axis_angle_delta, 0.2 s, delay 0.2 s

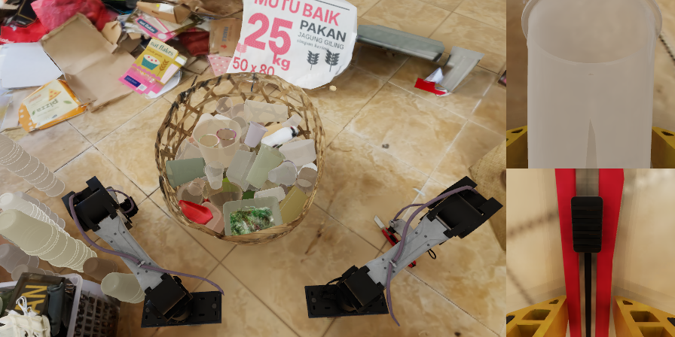R 173 -502 14, 3 4 -100, 43 -90 -2, 30. L 392 531 38, 64 36 -68, 49 -87 0, 77. Camera -144 14 1089, 54 -1 -84, -5 -100 -3

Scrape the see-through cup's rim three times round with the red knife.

right position: 0.1 -0.2 0.2; rotation: -0.86 -0.50 0.00 0.4; gripper: 2.6
left position: 0.0 0.0 0.0; rotation: 0.22 0.66 -0.72 0.1; gripper: 7.4
